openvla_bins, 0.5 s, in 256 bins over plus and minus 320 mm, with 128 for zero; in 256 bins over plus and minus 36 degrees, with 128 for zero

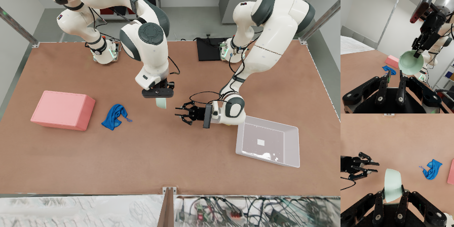R -50 -99 712, 0 35 94, -100 2 0, 48. L 38 -11 772, -99 -10 5, 10 -99 -13, 32. Camera 941, -2 -34 -94

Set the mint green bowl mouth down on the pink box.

77 134 132 148 93 173 23 157 127 129 147 194 63 92
